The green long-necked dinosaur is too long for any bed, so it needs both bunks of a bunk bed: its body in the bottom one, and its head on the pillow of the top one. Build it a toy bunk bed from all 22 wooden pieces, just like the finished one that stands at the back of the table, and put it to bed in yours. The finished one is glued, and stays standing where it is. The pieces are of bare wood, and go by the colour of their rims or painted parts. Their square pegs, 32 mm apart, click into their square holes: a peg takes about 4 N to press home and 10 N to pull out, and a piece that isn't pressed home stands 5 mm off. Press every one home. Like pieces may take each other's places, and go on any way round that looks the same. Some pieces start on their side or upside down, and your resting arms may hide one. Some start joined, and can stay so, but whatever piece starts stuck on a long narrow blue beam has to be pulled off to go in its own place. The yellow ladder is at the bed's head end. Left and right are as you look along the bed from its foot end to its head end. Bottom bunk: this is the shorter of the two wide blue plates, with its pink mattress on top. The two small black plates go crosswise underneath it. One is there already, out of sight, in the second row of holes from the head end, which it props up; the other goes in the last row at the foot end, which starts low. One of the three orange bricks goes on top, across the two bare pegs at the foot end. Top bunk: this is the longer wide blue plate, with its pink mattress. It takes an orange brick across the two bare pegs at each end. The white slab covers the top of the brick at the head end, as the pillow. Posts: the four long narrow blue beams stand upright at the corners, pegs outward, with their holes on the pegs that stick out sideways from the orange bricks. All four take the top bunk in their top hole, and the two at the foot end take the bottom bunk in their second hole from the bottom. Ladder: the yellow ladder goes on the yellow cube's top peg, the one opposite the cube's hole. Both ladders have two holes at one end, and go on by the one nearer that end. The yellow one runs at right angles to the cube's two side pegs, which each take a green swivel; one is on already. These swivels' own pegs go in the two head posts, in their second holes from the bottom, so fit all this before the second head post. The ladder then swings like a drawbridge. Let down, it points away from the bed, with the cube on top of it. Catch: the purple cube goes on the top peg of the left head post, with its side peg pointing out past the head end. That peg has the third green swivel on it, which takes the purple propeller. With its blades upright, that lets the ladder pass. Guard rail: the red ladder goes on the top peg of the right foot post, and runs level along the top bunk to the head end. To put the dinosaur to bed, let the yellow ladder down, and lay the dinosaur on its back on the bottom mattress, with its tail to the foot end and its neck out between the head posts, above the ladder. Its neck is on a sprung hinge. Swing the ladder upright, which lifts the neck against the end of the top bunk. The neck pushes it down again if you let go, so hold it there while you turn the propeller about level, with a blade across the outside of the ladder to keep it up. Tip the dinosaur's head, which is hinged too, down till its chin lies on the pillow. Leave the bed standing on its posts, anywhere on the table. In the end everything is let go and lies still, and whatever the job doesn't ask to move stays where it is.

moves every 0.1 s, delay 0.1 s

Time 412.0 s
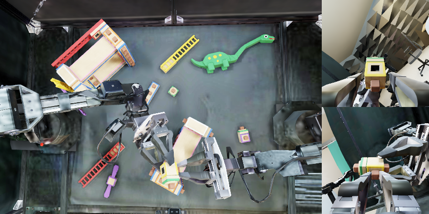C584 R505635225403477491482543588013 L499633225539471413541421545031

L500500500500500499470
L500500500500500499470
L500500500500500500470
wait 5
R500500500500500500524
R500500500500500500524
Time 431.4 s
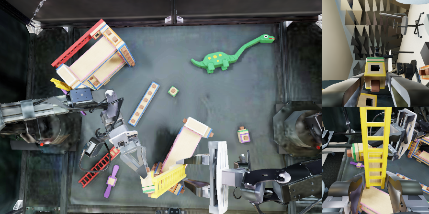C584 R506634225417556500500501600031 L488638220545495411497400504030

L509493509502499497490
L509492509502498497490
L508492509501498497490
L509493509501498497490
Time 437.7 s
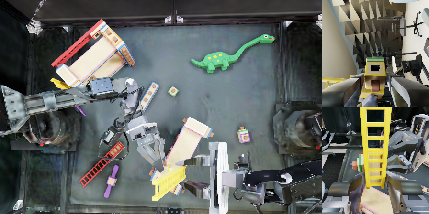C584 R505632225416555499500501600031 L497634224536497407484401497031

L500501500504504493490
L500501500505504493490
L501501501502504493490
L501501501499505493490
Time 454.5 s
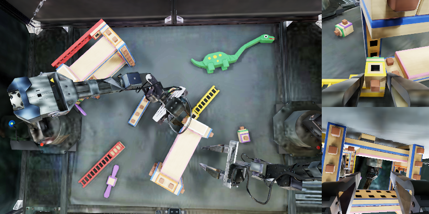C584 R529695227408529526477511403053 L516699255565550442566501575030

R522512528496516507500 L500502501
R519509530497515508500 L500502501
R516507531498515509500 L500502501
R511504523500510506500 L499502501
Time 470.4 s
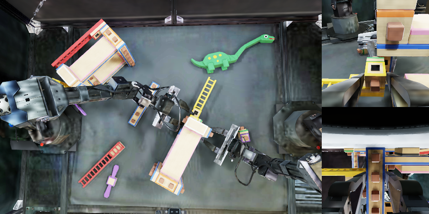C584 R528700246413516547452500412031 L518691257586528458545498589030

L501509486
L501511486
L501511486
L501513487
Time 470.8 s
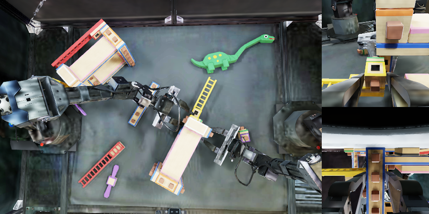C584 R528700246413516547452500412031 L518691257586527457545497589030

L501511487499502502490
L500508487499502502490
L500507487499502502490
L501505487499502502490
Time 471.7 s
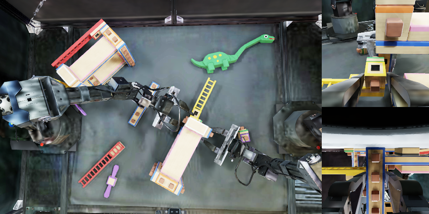C584 R528700246413516547452500412031 L518691257586527457545499589030

L506499497
L508499500
L510500504
L512500508
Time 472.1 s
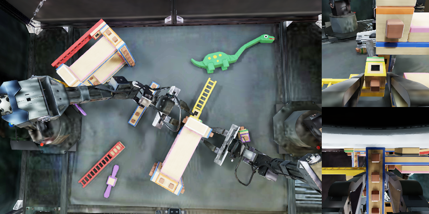C584 R528700246413516547452500412031 L518691257585528456546499589030

L513500510
L512500509
L508500510
L503500508
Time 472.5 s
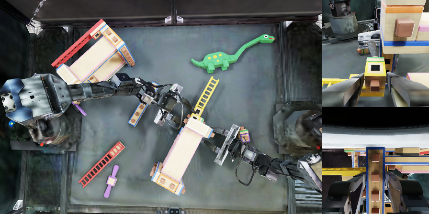C584 R528700246413516547452500412031 L520691259585528455548498588030

L499502505
L497503505
L495503504
L494503504
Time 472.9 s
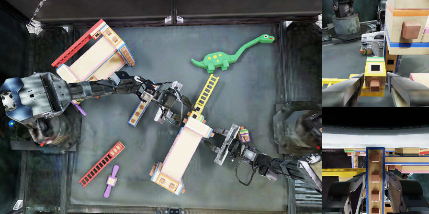C584 R528700246413516547452500412031 L519691261585527455547499588030

L496502503
hold
hold
hold
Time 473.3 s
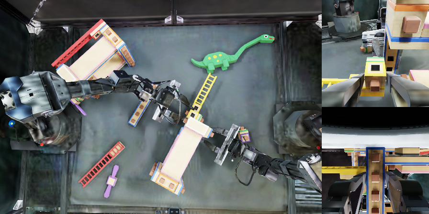C584 R528700246413516547452500412031 L518691262585528455547499588030

hold
L499505496502505504490
L497512492505509508490
L497514492506511509490
L498514493506510509490
L499514494505508508490
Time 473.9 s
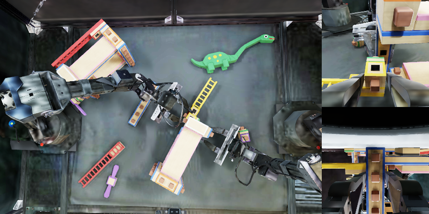C584 R528700246413516547452500412031 L516694259576538448556500583030

L500512496504505505490
L501511495503504504490
L501511495502504505490
L501512494502505506490
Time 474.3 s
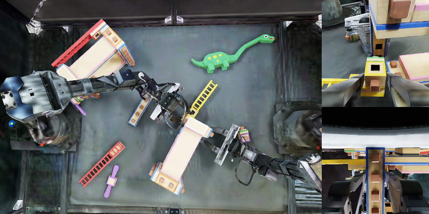C584 R528700246413516547452500412031 L515696258571544445561500579030

L501513493503506506490
L501511493503505505490
L502508495502503503490
L503506496
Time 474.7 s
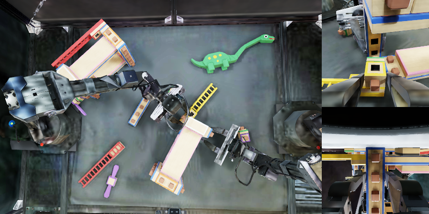C584 R528700246413516547452500412031 L514698257566549443565501576030

L503505497
L503504497
L503504497
L503504497
L503504497
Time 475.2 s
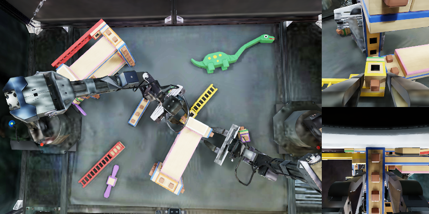C584 R528700246413516547452500412031 L514699256565550443565501576030

L502502499
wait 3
L502501499
L503502498499500499490
L503502496
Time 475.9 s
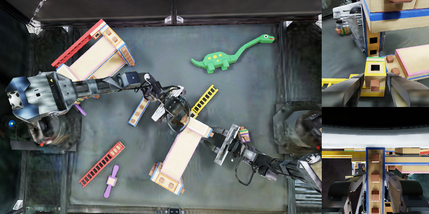C584 R528700246413516547452500412031 L515700256565550443565501576030

L504501496498501499490
L503500497
L501500498
hold
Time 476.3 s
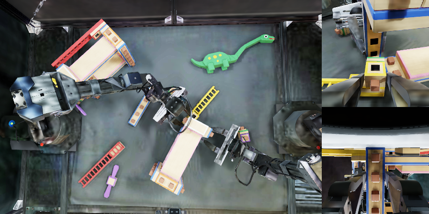C584 R528700246413516547452500412031 L516701255566548442565502576030

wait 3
L501499498500500498490
L502499497500500497490
L501500497
L499502498
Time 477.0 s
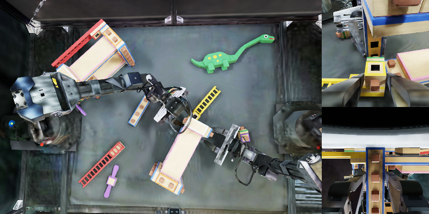C584 R528700246413516547452500412031 L517700255567547442566500576030

L499502498
L499502498
L499502498
L499502498
L499502499
L498502498
L499502499
L499502499
L499502499
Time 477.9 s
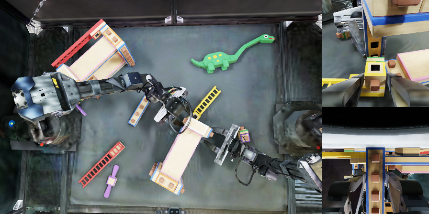C584 R528700246413516547452500412031 L517700255567546442565500576030

L499502499
L499502499
L499502499
hold
hold
hold
hold
hold
hold
hold
hold
L501499499
L502499499
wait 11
L500500499
L499500500
L501498504
L503497507
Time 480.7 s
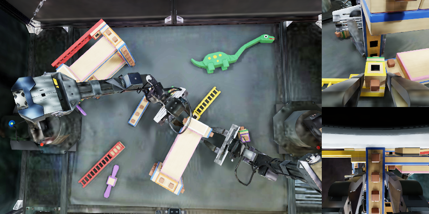C584 R528700246413516547452500412031 L517700255567547442565501576030

L503497508
L502496509
L502493511
L502492512
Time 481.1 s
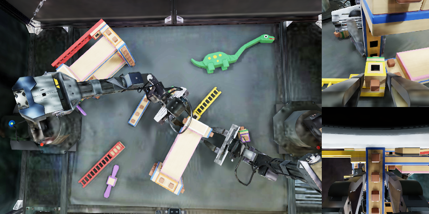C584 R528700246413516547452500412031 L517700255565547441567501575030

L502490513
L502490513
L502489514
L502490514500498498490
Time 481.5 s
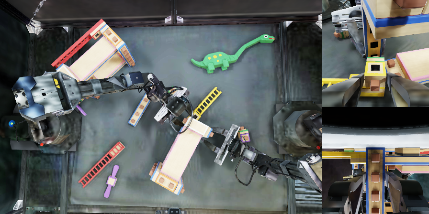C584 R528700246413516547452500412031 L518699255565547440567502574030

L502491514500497498490
L501492513500497498490
L501492512
L500493512
L500493512
L501493512
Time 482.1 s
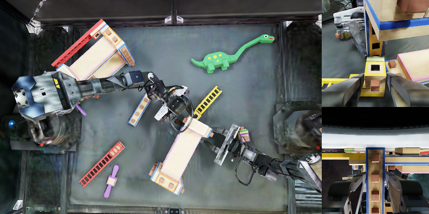C584 R528700246413516547452500412031 L518699256565547441566502575030

L500494509
L500497504
L500498499
L500499497
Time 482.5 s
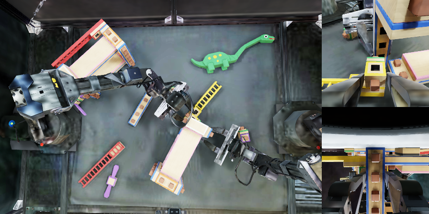C584 R528700246413516547452500412031 L518698259567546442565501576030

L500499498
L500500498
L499501498
L500500498
hold
L498502495
L496503491
L495505488
L495506488
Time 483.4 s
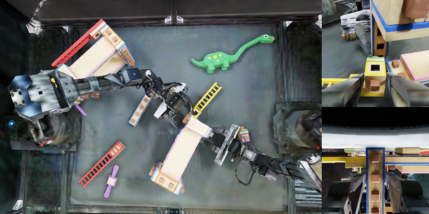C584 R528700246413516547452500412031 L517697257567546442565500576030

L495505491
L497504493
L499502495
L501502495500501501490
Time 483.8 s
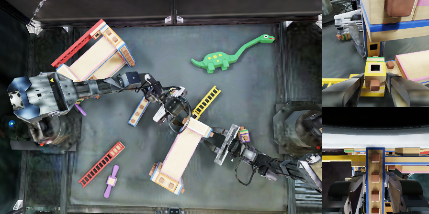C584 R528700246413516547452500412031 L517698255567546442565500576030

L501501495
L502501494
L504500495
L503500494
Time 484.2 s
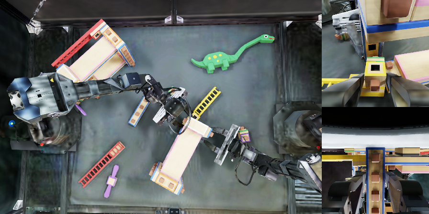C584 R528700246413516547452500412031 L517698254567546442566501575030

L503500494
L503500495
L503500495
L503500495
L503500494
L502500494
L502500494
L502500494
L502500494
L503500496
L504500497499500499490
L505499499
L505500501
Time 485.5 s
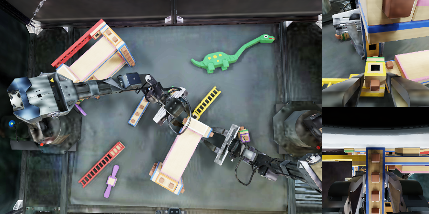C584 R528700246413516547452500412031 L517698255567547442566500575030

L506499503499498499490
L506499504
L505500503
L504500501
L504501501
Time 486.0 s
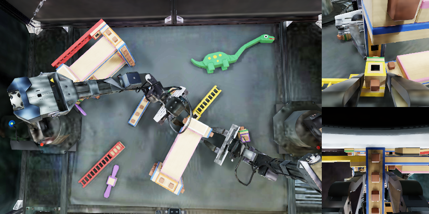C584 R528701246413516547452500412031 L517698255567546442565500576030

L504501501
L504501501
L504501501
L504501501
L504501501
L504502500
L503503500
L502504499
L502505498
L502506497
L502507497498499501490
L502507497
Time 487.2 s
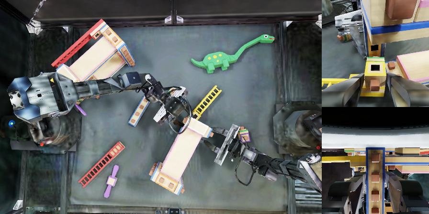C584 R528701246413516547452500412031 L517698255567546442565499576030

L501507497
L501507497
L501506497
L501506497
L501506497
L501506497
L501506497
L501506497
L501506497
L499504499
L497501501
L495499503
L494496504
L496494509497497497490
L499494513495493495490
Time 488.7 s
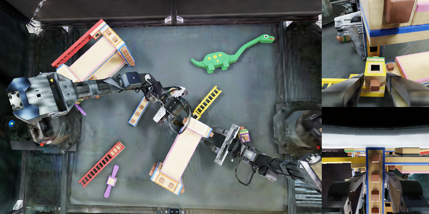C584 R528701246413516547452500412031 L517697255568545442565500576030

L502493517494490493490
L503493520494489492490
L503492519494489492490
L502493520494489492490
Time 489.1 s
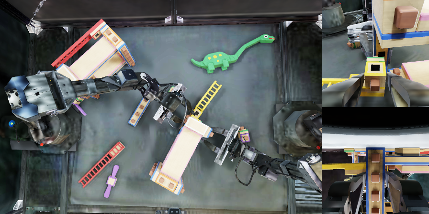C584 R528701246413516547452500412031 L519693259578533447557498582030

L502494520494489493490
L503495519494489493490
L500499514495493496490
L498504509497496499490
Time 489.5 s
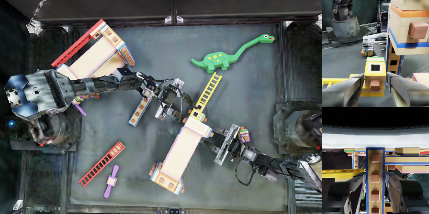C584 R528701246413516547452500412031 L521689263586522454548497588030

L496508507
L496509505
L496509505
L496509505
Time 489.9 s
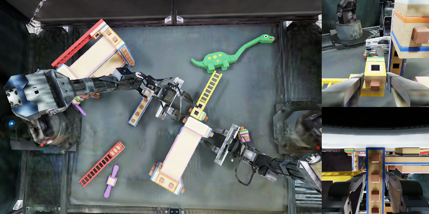C584 R528701246413516547452500412031 L521689263586522454547498588030

L497509505
L498506504
L499504501
L499501499
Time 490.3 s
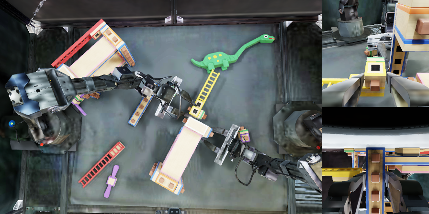C584 R528701246413516547452500412031 L520691265586522455546499589030

hold
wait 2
L496501493
L491500486501500501490
L496499486
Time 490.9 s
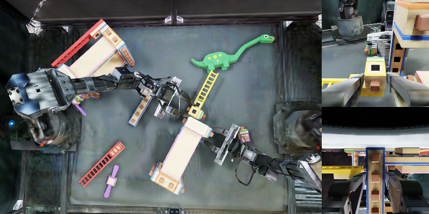C584 R528701246413516547452500412031 L518693264586524456546500589030

L503494488
L507493491
L508492493
L510492494
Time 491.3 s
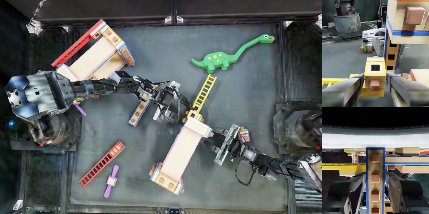C584 R528701246413516547452500412031 L518693261586525455546500589030

L511492493
L507492492
L503494490
L500495489
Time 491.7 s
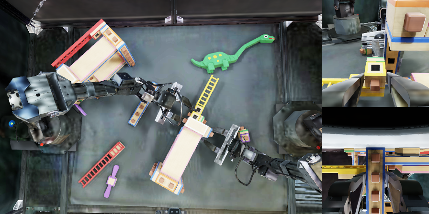C584 R528701246413516547452500412031 L520692260586524456546499589030

L497495488
L496494487
L496493487
L496492484
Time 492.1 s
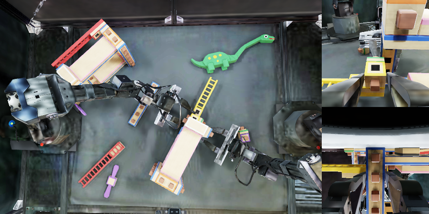C584 R528701246413516547452500412031 L519693258587524457545500589030

L496492481
L497494482
L499496485
L500497487
